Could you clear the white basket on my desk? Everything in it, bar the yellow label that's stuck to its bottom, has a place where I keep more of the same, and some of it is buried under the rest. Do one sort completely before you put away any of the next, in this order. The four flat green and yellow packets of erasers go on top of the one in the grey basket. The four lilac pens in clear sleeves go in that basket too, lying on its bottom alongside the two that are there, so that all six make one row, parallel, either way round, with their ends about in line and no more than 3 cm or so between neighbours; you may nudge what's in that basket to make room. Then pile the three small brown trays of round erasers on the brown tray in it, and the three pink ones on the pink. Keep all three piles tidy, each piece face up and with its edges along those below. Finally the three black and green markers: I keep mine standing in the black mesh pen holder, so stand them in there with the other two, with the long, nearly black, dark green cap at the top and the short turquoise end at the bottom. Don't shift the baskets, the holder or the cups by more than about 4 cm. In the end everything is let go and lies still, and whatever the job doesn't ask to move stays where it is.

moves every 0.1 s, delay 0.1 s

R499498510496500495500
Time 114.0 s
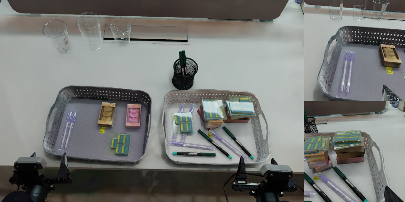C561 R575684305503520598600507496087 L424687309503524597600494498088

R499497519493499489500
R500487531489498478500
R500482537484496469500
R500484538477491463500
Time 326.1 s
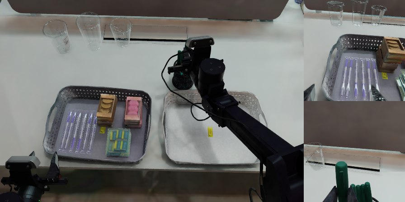C561 R525661388475518595597507524011 L424678307503525597600494498061

R499534507508499497500
R501544502505499499500
R501544501505499500500
R500527501505499501500
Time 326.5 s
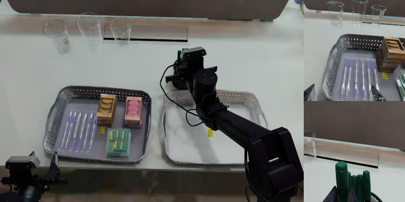C561 R525678391476516596597501524011 L424678307503525597600494498061

R499515501505499501500
R499503501506499501500
R499501501505499501500
R499498501504499501500
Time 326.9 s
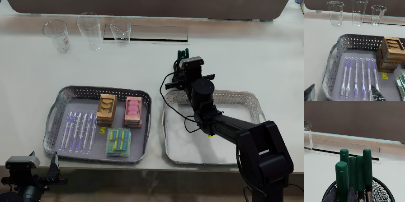C561 R525686391476514596597500524011 L424678307503525597600494498061

R499495500504499501500
R500494500503499501514
R500494500503499501510
R499495500503499501505
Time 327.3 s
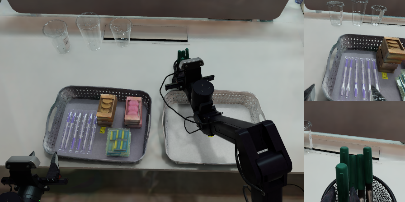C561 R525687391476514596597501524018 L424678307503525597600494498061

R499495500503499501500
R500496500
hold
hold
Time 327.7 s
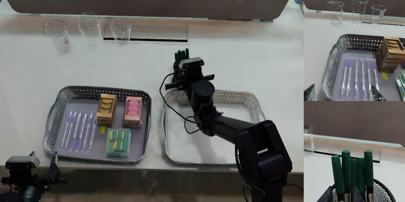C561 R525686391475511596597501525021 L424678307503525597600494498061

hold
hold
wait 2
R502495492
R504489484
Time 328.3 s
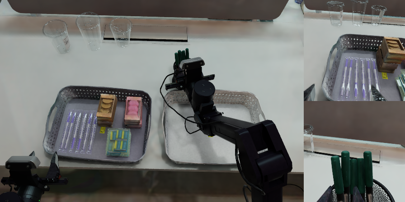C561 R525687390475512596597501525021 L424678307503525597600494498061

R508475472501500500540
R510464465502500500540
R511462464502500500540
R511465466500500500534
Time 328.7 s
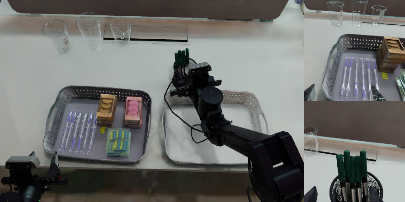C561 R529677379475511596597501525060 L424678307503525597600494498061

R509475474499501499521
R506483481499501499508
R504495490
R502499496
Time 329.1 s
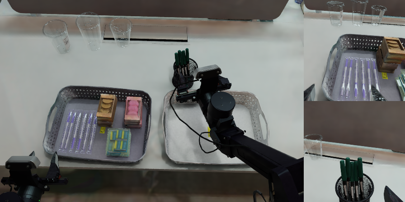C561 R532668370475510596597501525086 L424678307503525597600494498061

hold
hold
hold
hold
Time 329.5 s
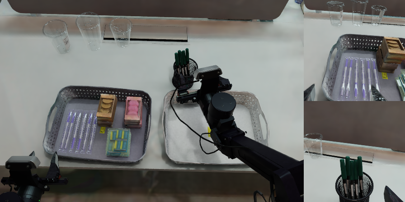C561 R532668370475511596597501525086 L424678307503525597600494498061

hold
hold
hold
hold
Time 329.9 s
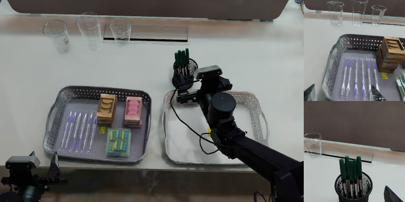C561 R532668370475511596597500525086 L424678307503525597600494498061

hold
hold
hold
hold
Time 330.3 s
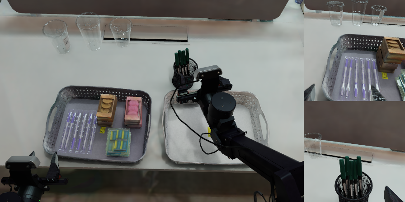C561 R532668370475511596597500525086 L424678307503525597600494498061

hold
hold
hold
hold
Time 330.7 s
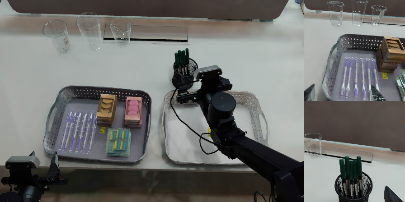C561 R532668370475511596597500525086 L424678307503525597600494498061

hold
hold
hold
hold
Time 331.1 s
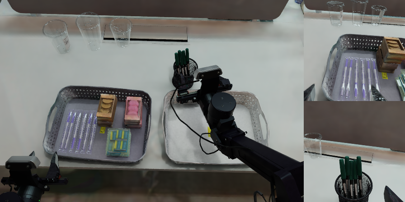C561 R532668370476511596597500525086 L424678307503525597600494498061

done
